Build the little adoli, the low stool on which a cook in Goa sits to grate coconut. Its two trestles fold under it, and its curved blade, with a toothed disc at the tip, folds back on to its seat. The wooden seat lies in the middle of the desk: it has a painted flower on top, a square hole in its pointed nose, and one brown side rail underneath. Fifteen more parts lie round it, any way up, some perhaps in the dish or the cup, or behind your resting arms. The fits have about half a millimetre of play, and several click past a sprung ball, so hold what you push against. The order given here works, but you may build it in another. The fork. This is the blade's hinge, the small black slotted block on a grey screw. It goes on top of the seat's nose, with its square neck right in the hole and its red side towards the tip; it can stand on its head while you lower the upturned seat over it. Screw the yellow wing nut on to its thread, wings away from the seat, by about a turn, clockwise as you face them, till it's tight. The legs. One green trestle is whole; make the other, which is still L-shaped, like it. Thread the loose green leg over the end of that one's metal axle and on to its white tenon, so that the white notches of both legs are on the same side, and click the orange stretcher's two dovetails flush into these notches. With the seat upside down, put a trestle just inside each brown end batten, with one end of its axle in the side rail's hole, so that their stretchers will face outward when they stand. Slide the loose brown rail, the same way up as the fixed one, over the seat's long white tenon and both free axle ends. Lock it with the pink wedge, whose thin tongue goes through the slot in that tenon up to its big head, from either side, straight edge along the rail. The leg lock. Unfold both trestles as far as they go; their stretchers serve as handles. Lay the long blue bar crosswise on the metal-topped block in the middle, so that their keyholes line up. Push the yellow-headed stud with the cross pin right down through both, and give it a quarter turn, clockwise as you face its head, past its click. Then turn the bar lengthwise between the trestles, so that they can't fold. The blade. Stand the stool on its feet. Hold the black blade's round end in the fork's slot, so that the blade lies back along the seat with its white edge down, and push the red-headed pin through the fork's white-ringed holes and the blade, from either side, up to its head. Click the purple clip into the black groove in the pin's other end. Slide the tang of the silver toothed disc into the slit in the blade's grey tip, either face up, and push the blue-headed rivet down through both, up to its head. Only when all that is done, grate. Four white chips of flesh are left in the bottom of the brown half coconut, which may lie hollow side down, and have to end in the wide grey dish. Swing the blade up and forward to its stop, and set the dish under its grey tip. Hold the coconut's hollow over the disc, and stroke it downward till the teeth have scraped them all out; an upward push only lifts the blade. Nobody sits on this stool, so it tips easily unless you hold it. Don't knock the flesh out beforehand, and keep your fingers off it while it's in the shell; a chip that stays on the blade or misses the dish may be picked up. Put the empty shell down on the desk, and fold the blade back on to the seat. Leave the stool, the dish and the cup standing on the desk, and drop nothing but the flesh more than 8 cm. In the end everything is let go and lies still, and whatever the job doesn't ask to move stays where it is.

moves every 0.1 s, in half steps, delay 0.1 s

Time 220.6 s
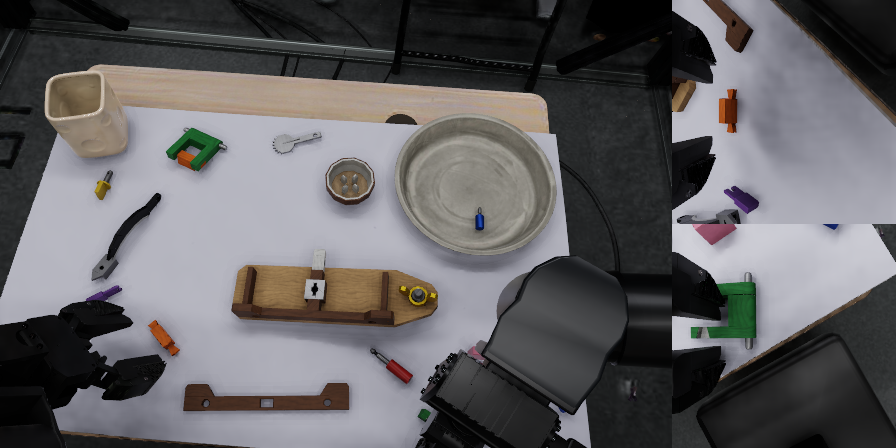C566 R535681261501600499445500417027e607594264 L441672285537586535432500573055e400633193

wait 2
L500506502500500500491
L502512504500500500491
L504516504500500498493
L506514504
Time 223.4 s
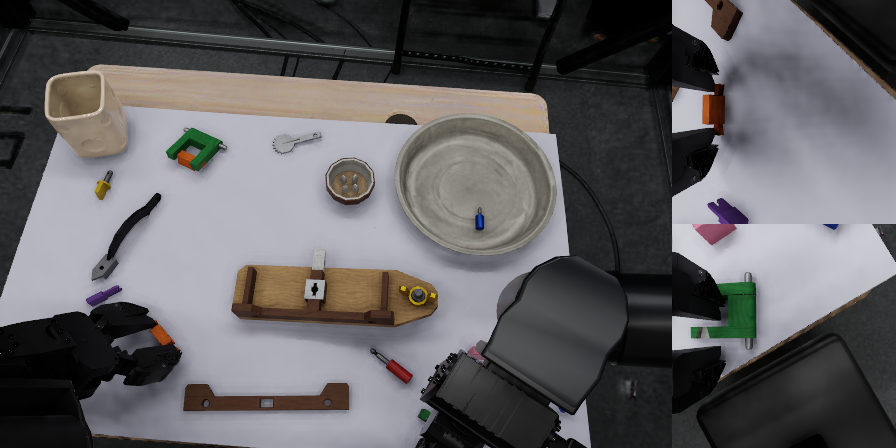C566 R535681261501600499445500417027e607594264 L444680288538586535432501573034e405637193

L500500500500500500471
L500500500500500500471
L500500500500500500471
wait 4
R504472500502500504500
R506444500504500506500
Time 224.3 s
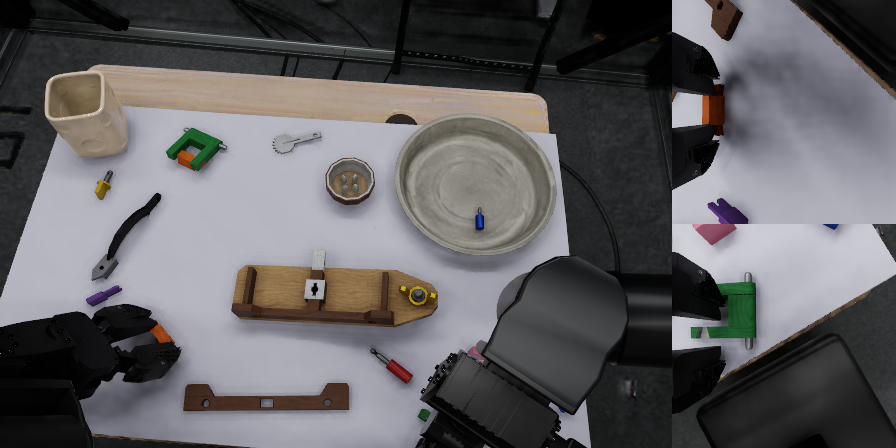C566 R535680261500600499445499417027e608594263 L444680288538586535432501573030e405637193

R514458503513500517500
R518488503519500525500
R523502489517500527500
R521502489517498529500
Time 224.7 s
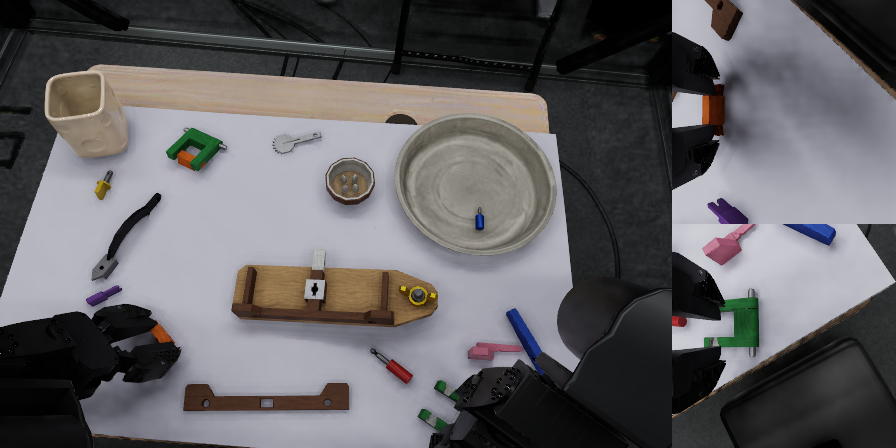C566 R538674262487599510444501417027e619591252 L444680288538586535432501573030e405637193

R521502487515498527540
R519500489513500521540
R513500489511500517540
R511500489509500516529
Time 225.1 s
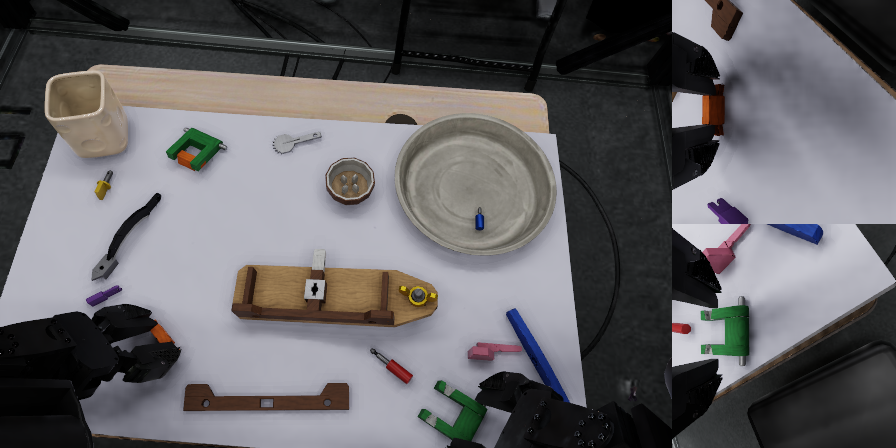C566 R542675262469592522444501417064e633589227 L444680288538586535432501573030e405637193

R513502489507500516517
R515504487507500514509
R509504486505500512500
R503504486500500506500
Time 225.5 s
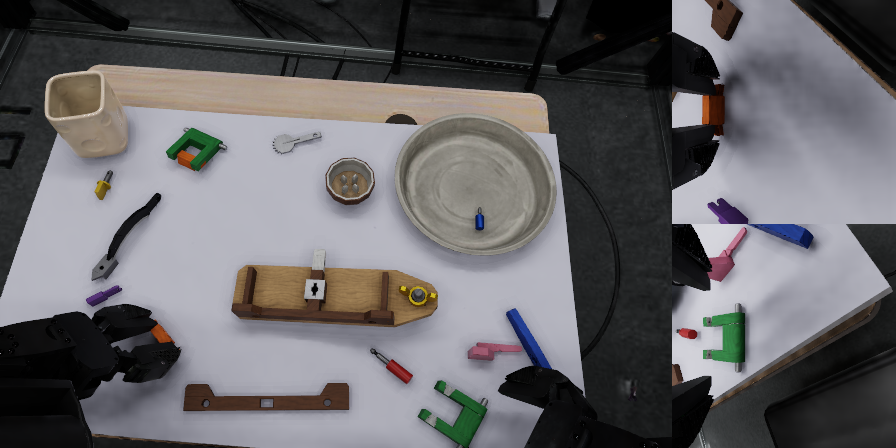C566 R545675263460587528445502417081e636584214 L444680288538586535432501573030e405637193

R501504490
R500502496
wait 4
R494514502500500500490
R490522505500498500490
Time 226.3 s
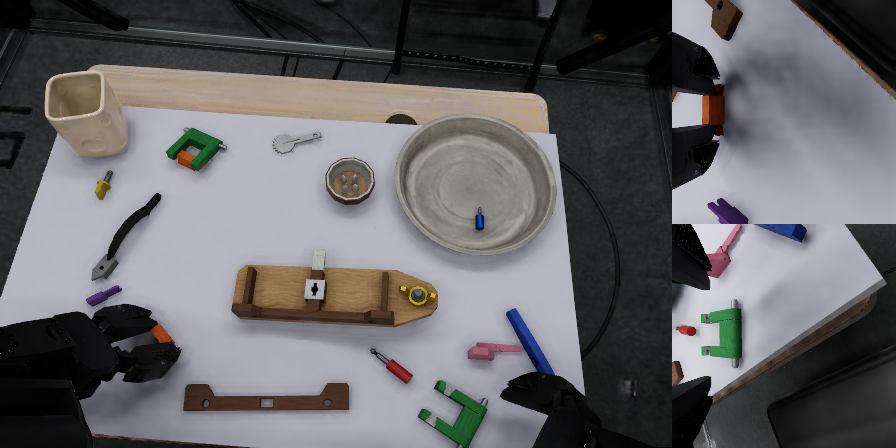C566 R545675261459587528445500417081e637583211 L444680288538586535432501573030e405637193

R488524503498496502492
R492518504498498500495
R494516504
R494514504
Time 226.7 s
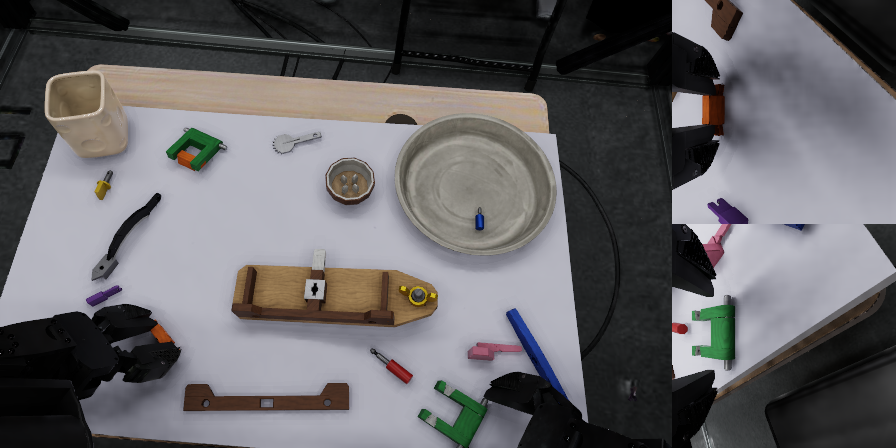C566 R542680262458587526446500416072e636587215 L444680288538586535432501573030e405637193

R496514504
R494512504
R494512504
R496508502
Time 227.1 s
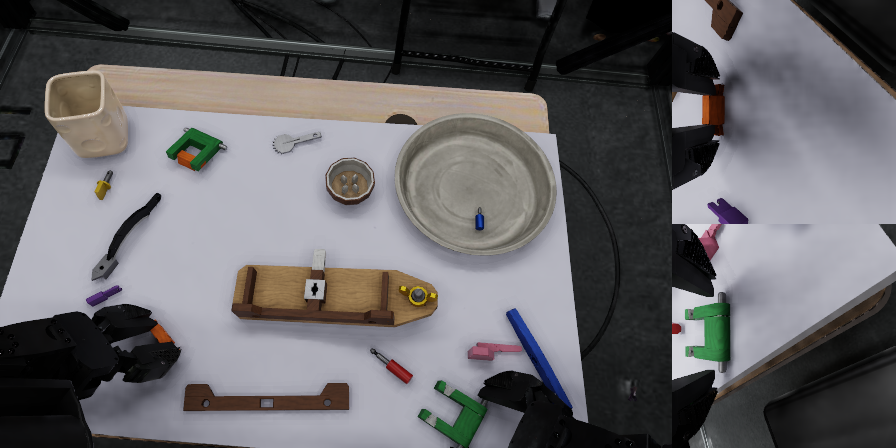C566 R541682263458587526446500416072e635589217 L444680288538586535432501573030e405637193

R500504502
hold
hold
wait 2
R498500500500500500460
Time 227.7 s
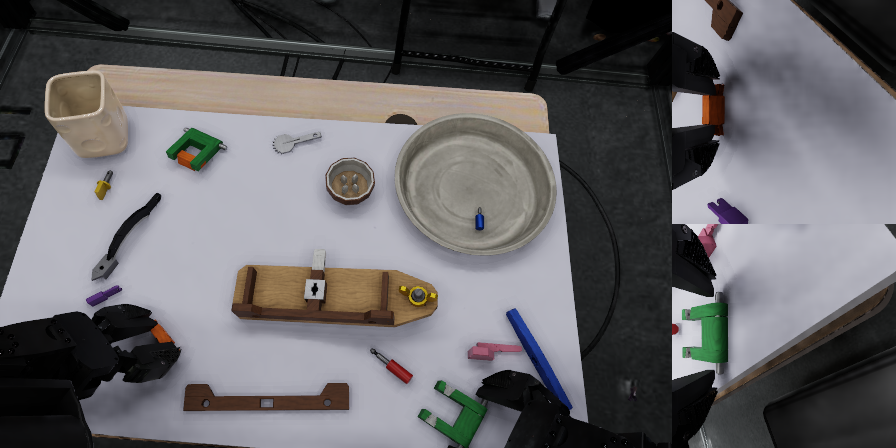C566 R541683263459587527446500416072e635589218 L444680288538586535432501573030e405637193

R498500500500500500460
R500500500500500500460
R502500498500500500460
R502500498500500500460
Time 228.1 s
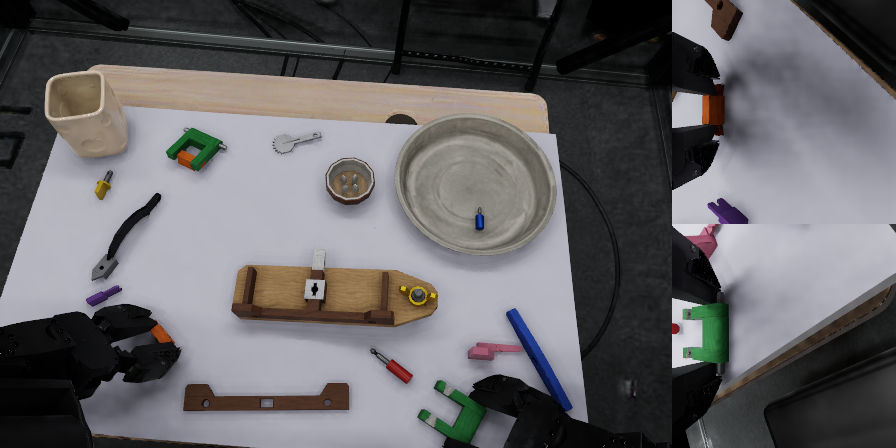C566 R541683264458587527446500416055e635589218 L444680288538586535432501573030e405637193

R502500498500500500460
R500500498
hold
hold
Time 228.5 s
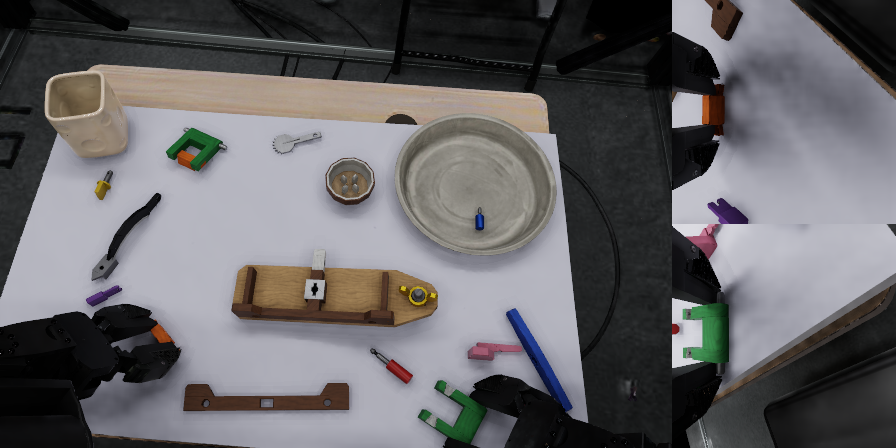C566 R541683264458587527446500416055e635589218 L444680288538586535432501573030e405637194

hold
L522478495500508500490
L547458488500518500490
L546466492502520500490
L536486494502516500490
L530496492500512500490
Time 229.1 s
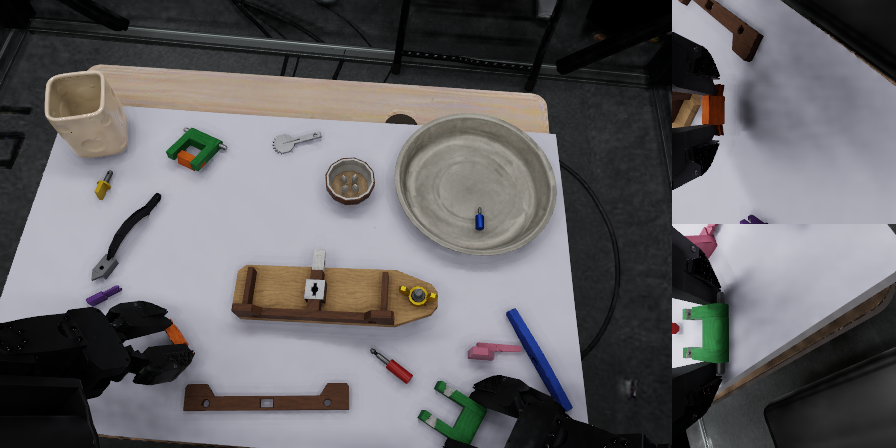C566 R541683263458587527446500416055e635589218 L452675287542586531440501580030e401636198

L530496492500512500490
L530498494500512500490
L530498494500514502490
L528496493500512502490
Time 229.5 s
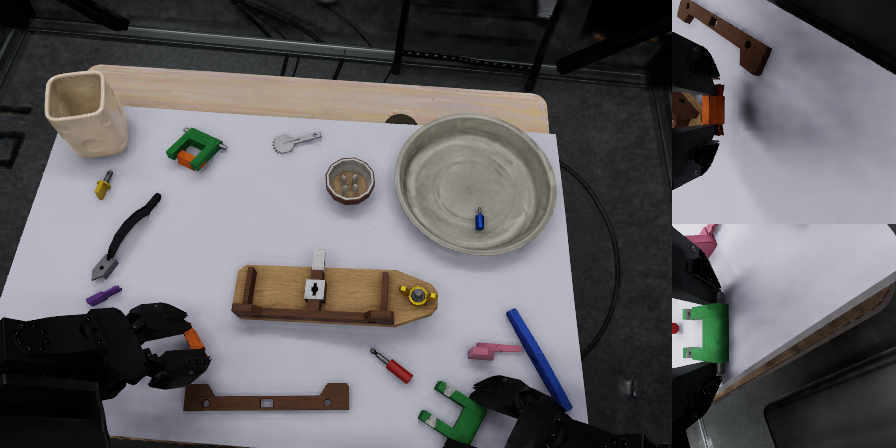C566 R541683263458587527446500416055e635589218 L457674285544586527446501584030e400635201

L526496493500512500490
L528498493500512500490
L528498491500512500490
L528496491500512500490
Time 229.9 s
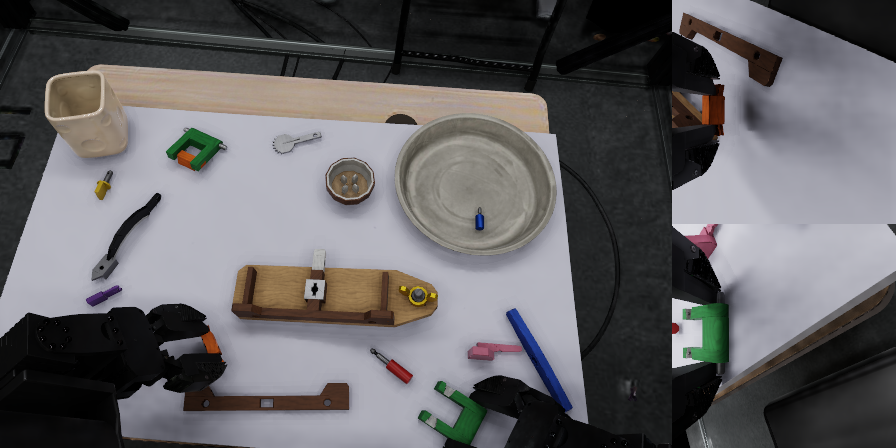C566 R541683263458587527446500416055e635589218 L463674284546586524453501588030e399635206

L528496493500512500490
L530498494500512500490
L528498491500512500490
L526498491500512502490
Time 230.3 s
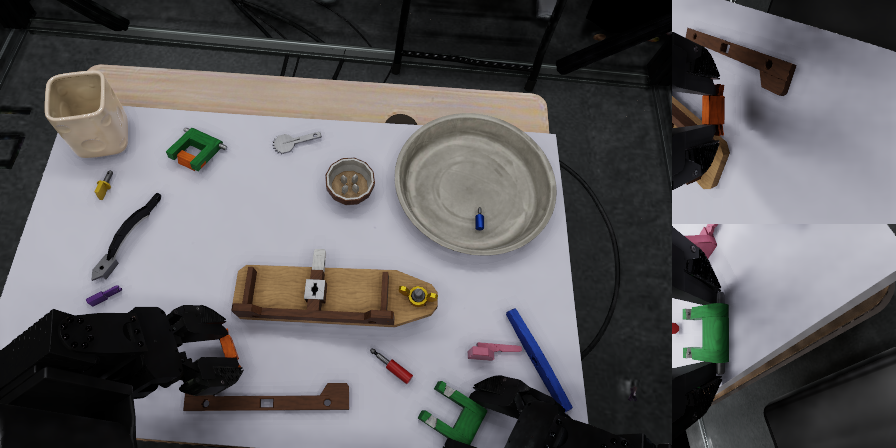C566 R541683263458587527446500416055e635589218 L469673283548586520460501592030e398635210

L526498493500512502490
L528496493502512500490
L528498493500512500490
L528498491500512500490
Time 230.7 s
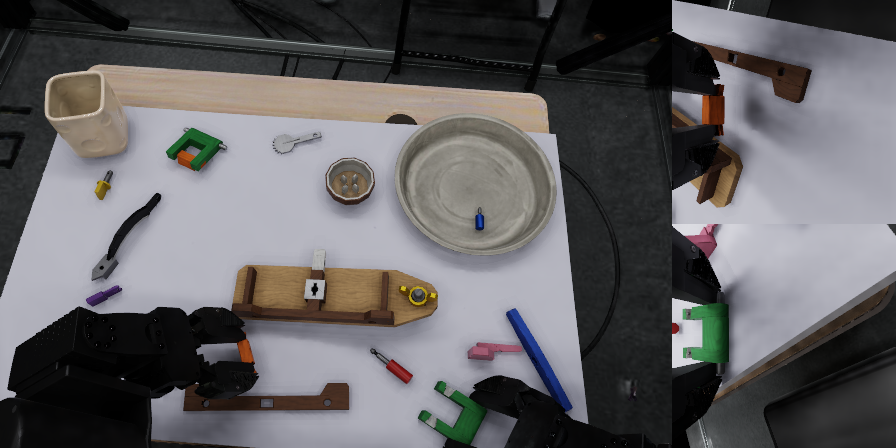C566 R541683263458587527446500416055e635589218 L474673281549586516468500595030e398635215

L528498493500512502490
L526498493500512502490
L526498495500512500490
L526498493500512500490
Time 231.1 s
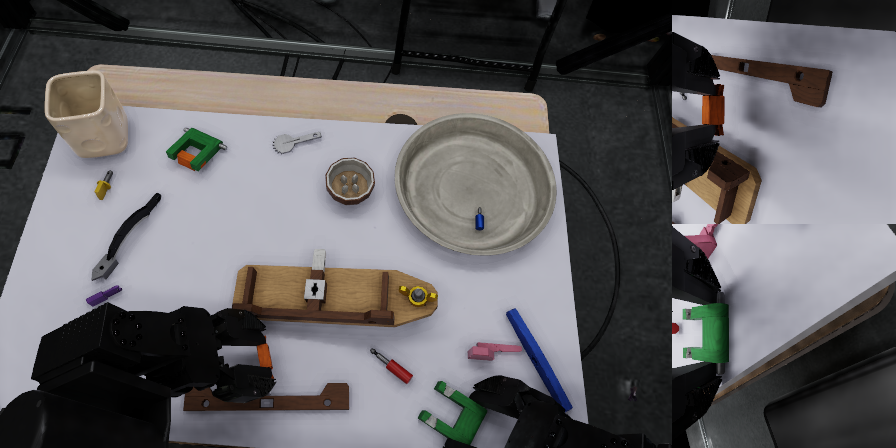C566 R541683263458587527446500416055e635589218 L480672280550586512476500597030e399634221

L528498491500512500490
L528498491500512500490
L528498493500512500490
L528498493500512500490
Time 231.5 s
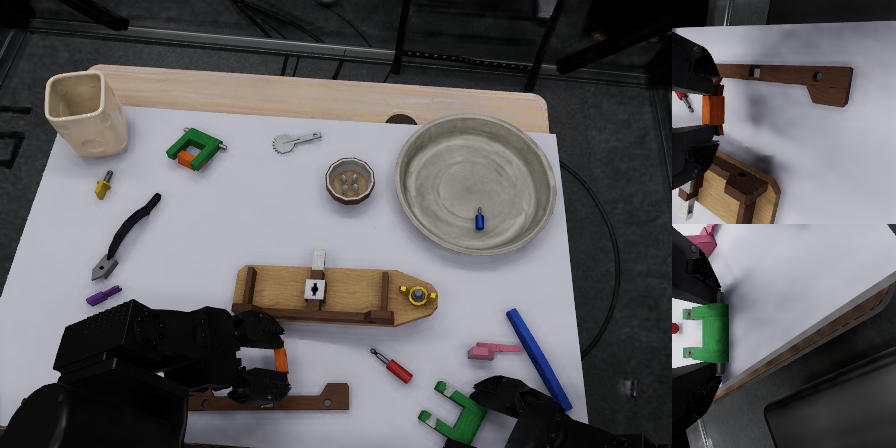C566 R541683263458587527446500416055e635589218 L486672278551586508485500599030e400634227

L528498493500512500490
L528498491500512500490
L528498491500512500490
L530498494500512500490
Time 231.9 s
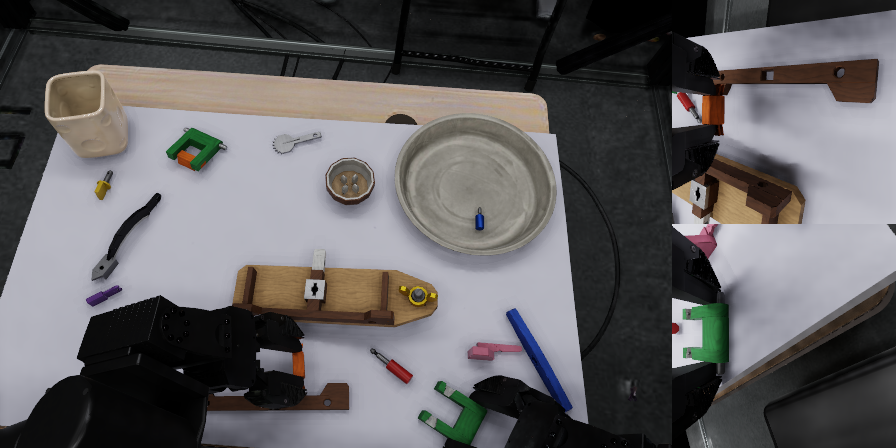C566 R541683263458587527446500416055e635589218 L491671277551586504493500600030e402634232

L530498494500512502490e510492541
L528496493500512502490e510492541
L528496493500512500490
L526498493500512500490
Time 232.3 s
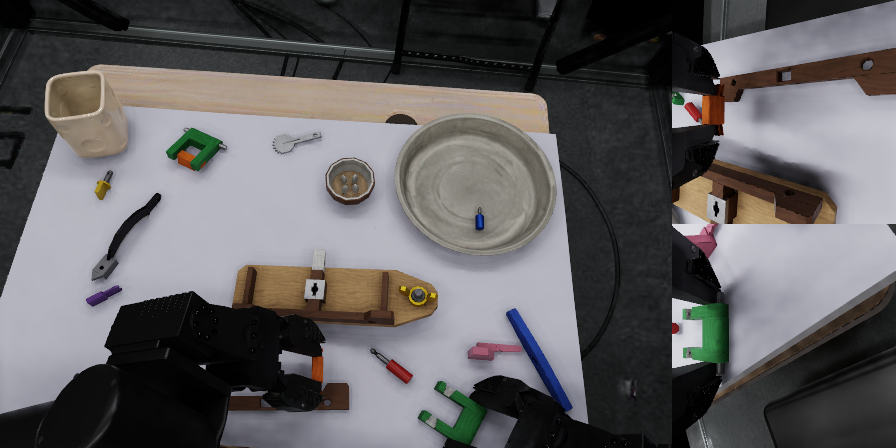C566 R541683263458587527446500416055e635589218 L498671276551586499502500600030e405634240

L528498493500512500490
L528498493500512500490
L528498491500512500490
L528498491500512500490
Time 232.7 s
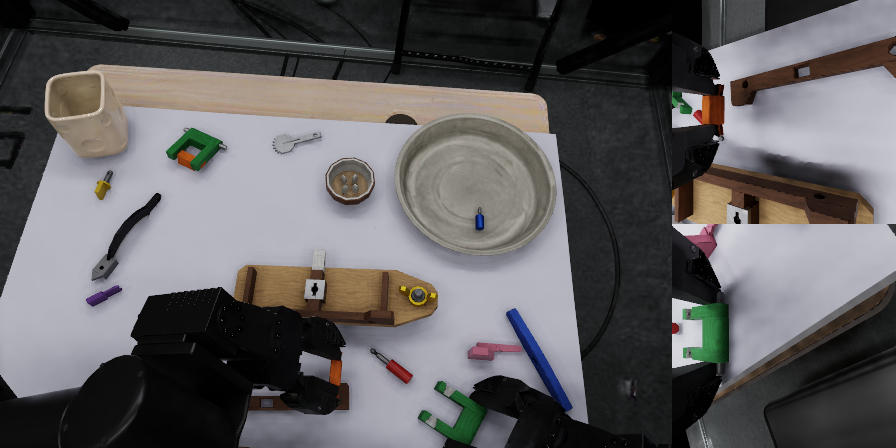C566 R541683263458587527446500416055e635589218 L503670275550586496509500600030e408634244

L530498492500512500490
L530498494500512500490
L528498493500512500490
L526498493500512500490e517490529
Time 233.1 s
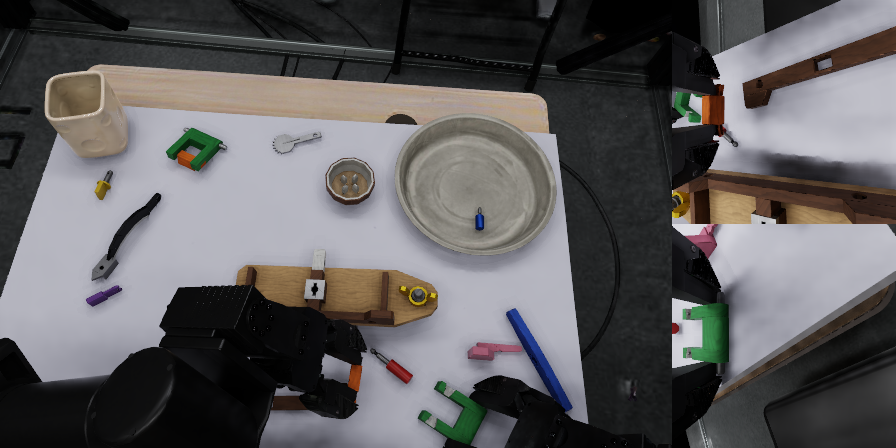C566 R541683263458587527446500416055e635589218 L510670273550586491518500598030e412633250

L526498491500512500490e516490531
L528496495500512500490
L528498493500512500490
L528498493500512502490
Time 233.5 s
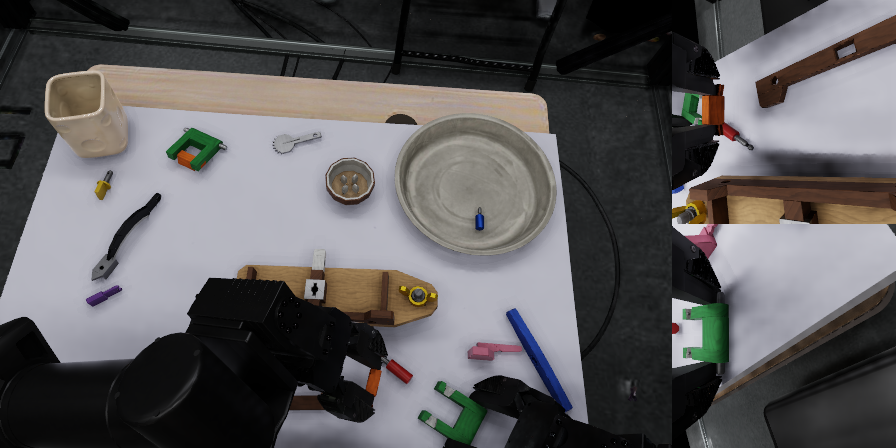C566 R541683263458587527446500416055e635589218 L514670272549586487525500597030e415632254

L528498491500512502490
L528498493500512500490
L526498491500512500490
L526498493500512500490
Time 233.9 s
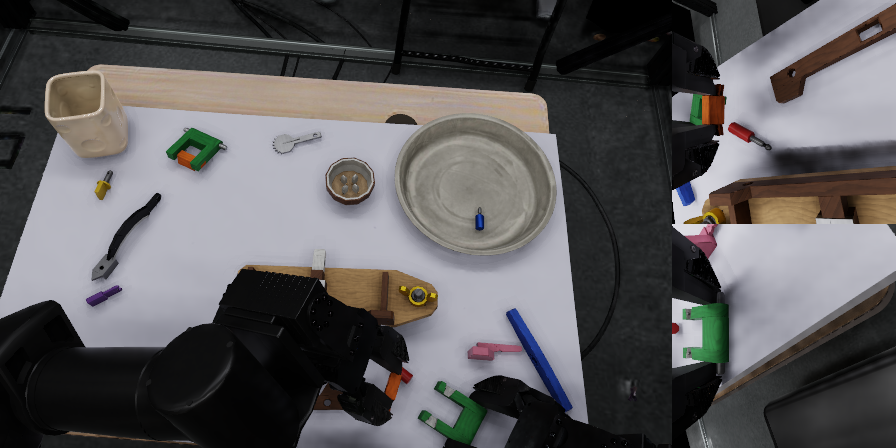C566 R541683263458587527446500416055e635589218 L520669270547586483533500594030e420632259

L528498493500512500490
L528498493500510500490
L528498491500512500490
L526498491500512500490
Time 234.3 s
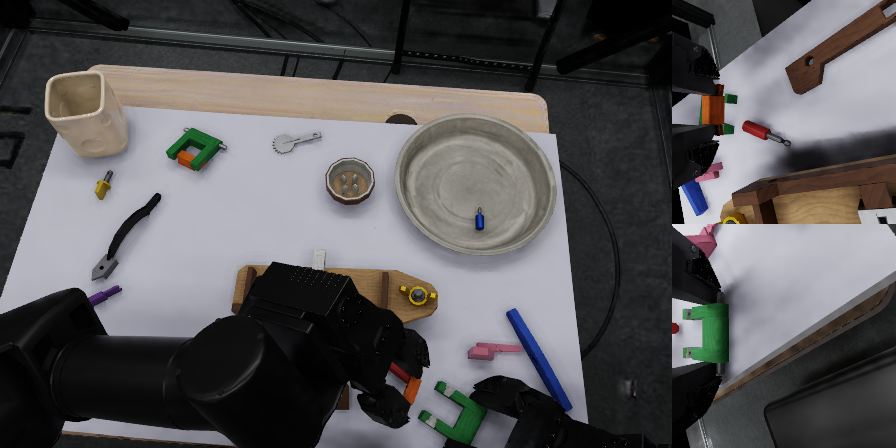C566 R541683263458587527446500416055e635589218 L527669269546586479542500591030e426631262

L524498493500510500490
L516498495500506500490
L514502497500506502490
L516506495500508502490
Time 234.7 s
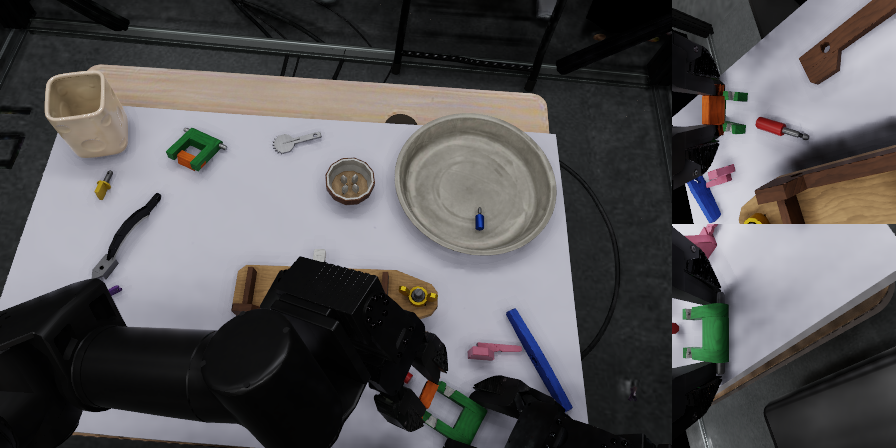C566 R541683263458587527446500416055e635589218 L530668268545586477546500589030e429630264

L516504495500508500490
L514504495500506500490
L514504495500506500490
L512504495498506500490
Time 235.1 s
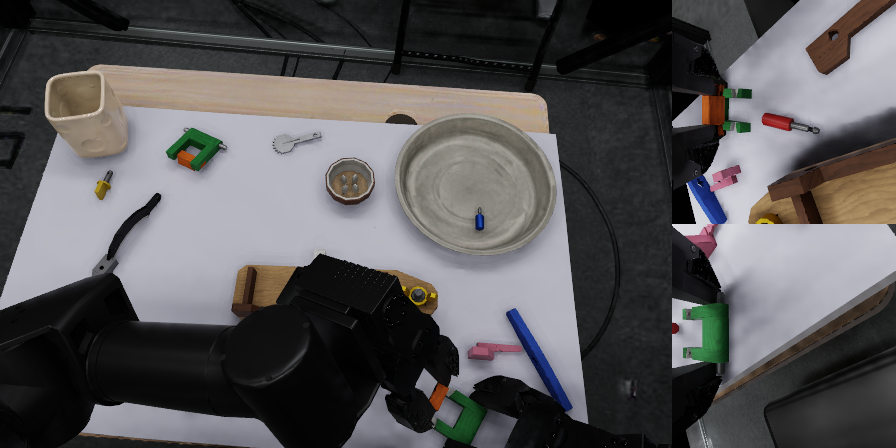C566 R541683263458587527446500416055e635589218 L534669267543587475551500586030e432630266

L510504497
L510502499500504500490
L508502498
L502504498
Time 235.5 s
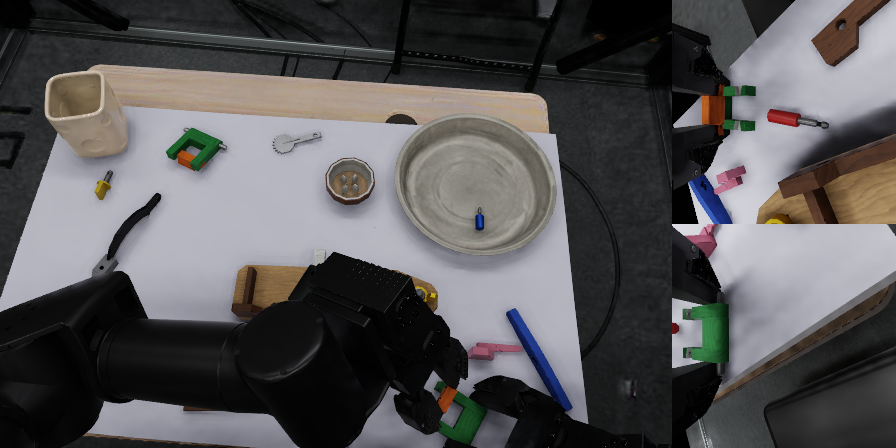C566 R541683263458587527446500416055e635589218 L536670267543587473553500585030e434630266

L500508498
L500510498
L500510498
L498510498
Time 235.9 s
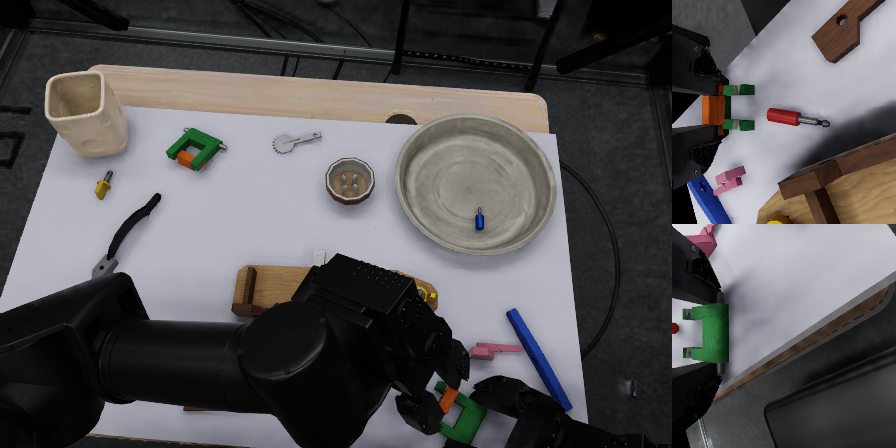C566 R541683263458587527446500416055e635589218 L536671267543586473553500585030e434630266

L498510500
L498510500
L498510500
L498512500
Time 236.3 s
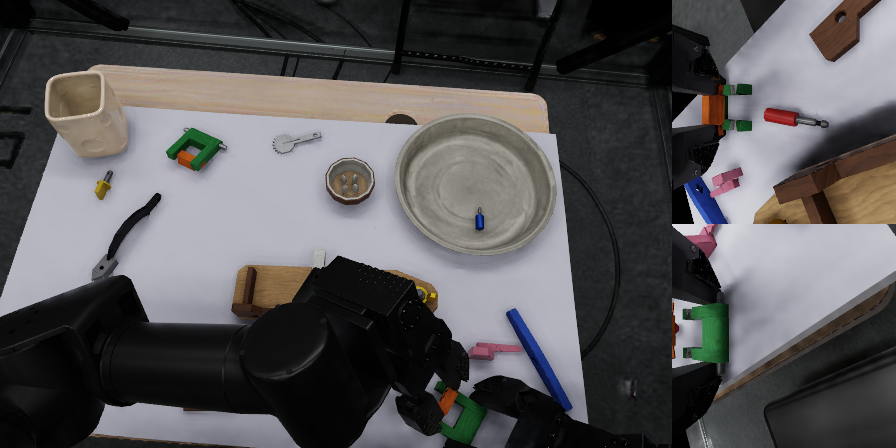C566 R541683263458587527446500416055e635589218 L536672267543586473554500584030e434631265

L498512500
L496510500
L496506500
L498504502
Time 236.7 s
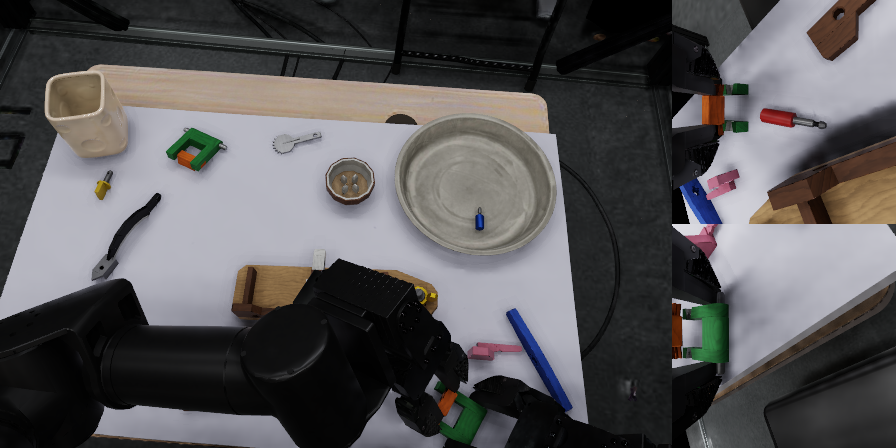C566 R541683263458587527446500416055e635589218 L536674267543586473554500584030e434632265

hold
hold
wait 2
L498504498
L498508496
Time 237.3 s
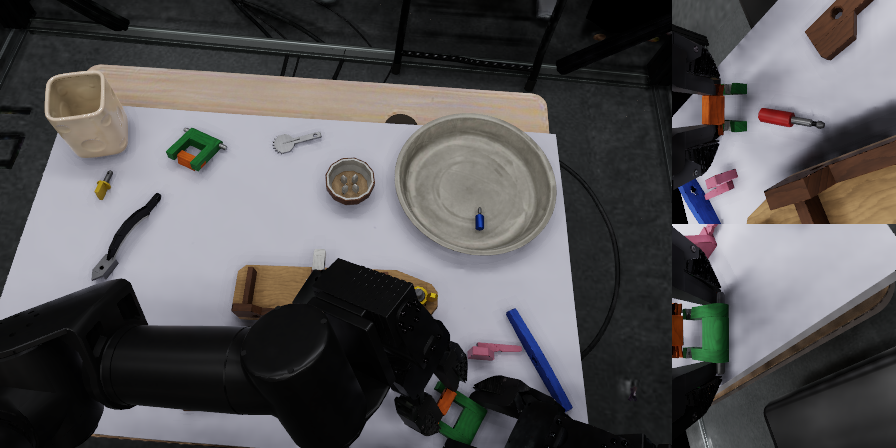C566 R541683263458587527446500416055e635589218 L536674267543586473553500585030e434632265

L496508496498502502490
L496508496
L498506498
hold
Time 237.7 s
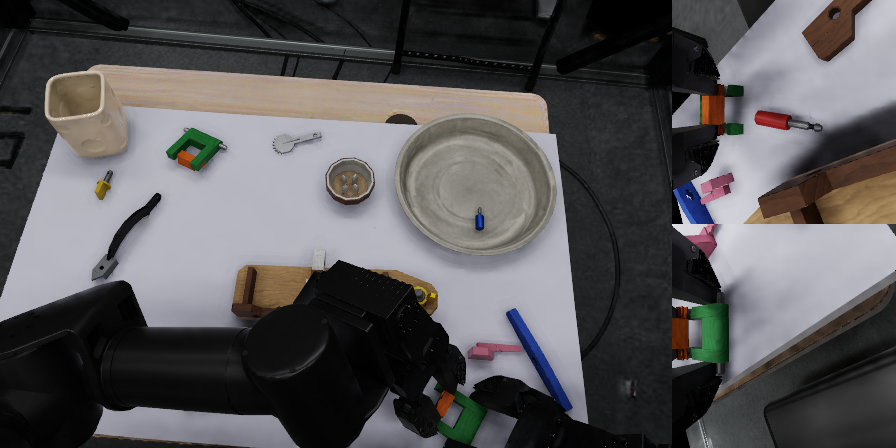C566 R541683263458587527446500416055e635589218 L536675266542587472554501584030e433632264

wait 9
L502502500
L502502502
hold
hold
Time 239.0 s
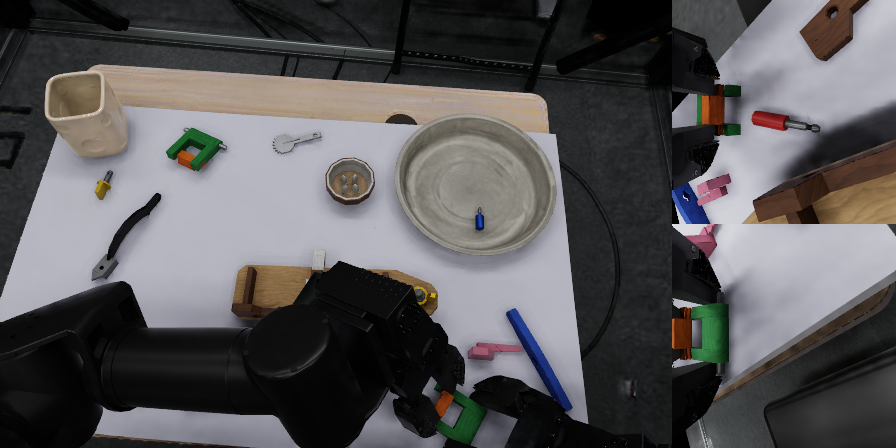C566 R541683263458587527446500416055e635589218 L536676266541587472554501584030e433632264

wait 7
L500502500
hold
L500504500
L500508500
L500510500
L500500500
hold
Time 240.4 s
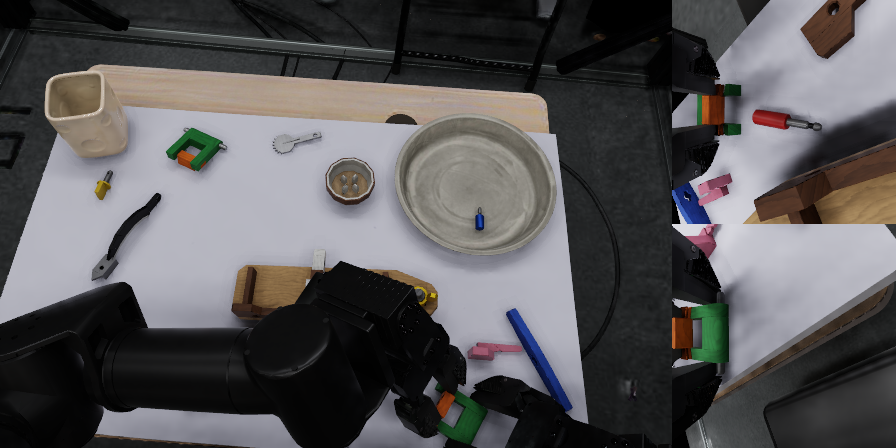C566 R541683263458587527446500416055e635589218 L536676266542586472554501584030e434632264

hold
hold
hold
L500496500
L500492500
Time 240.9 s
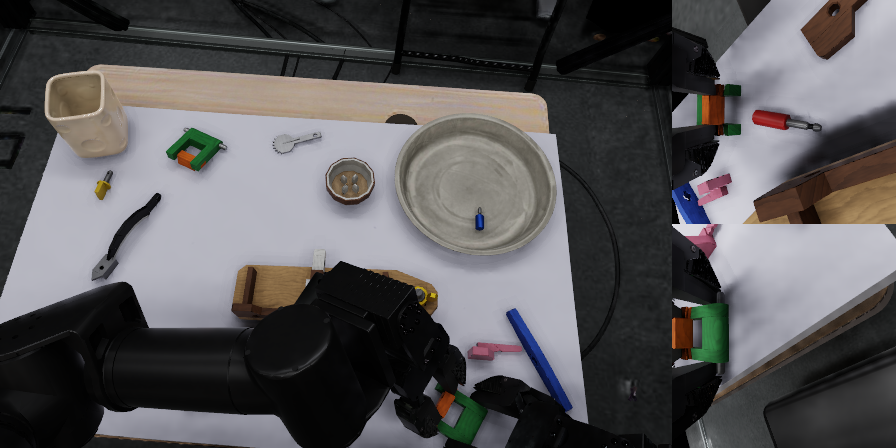C566 R541683263458587527446500416055e635589218 L536676266542587472554501584030e434632264

L500492500
hold
hold
hold
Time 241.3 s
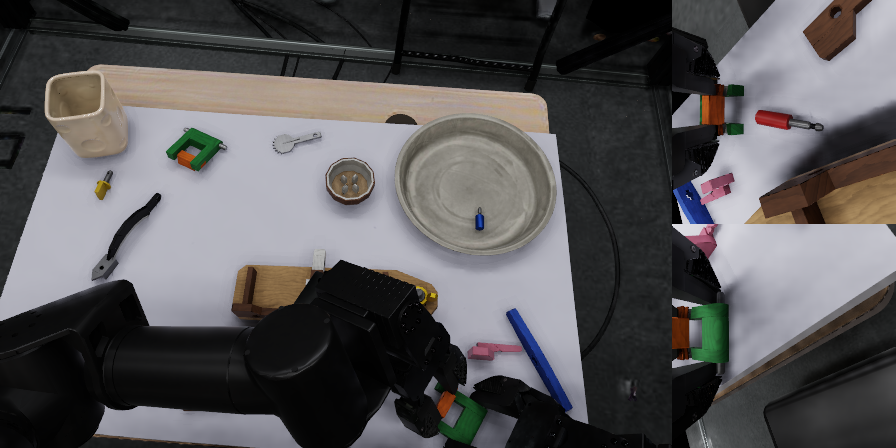C566 R541683263458587527446500416055e635589218 L536675266542587472554501584030e434632265

L498500500
L496500500502500502490
hold
hold
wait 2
